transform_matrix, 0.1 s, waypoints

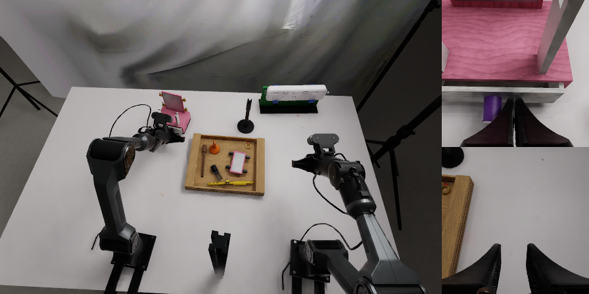R 269 -281 214, 58 5 -81, 6 -100 -2, 22. L 472 235 35, 69 -15 -71, -21 -98 0, 0. Camera -119 -6 930, 51 2 -86, 5 -100 0
right matrix: 0.811 0.058 0.583 0.269 0.038 -0.998 0.046 -0.281 0.584 -0.015 -0.811 0.214; gripper: 0.022
left matrix: 0.693 -0.215 0.688 0.472 -0.153 -0.977 -0.151 0.235 0.704 -0.001 -0.710 0.035; gripper: 0.000

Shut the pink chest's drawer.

right matrix: 0.810 0.062 0.584 0.269 0.044 -0.998 0.046 -0.280 0.585 -0.012 -0.811 0.214; gripper: 0.023
left matrix: 0.691 -0.214 0.691 0.473 -0.152 -0.977 -0.152 0.232 0.707 0.000 -0.707 0.033
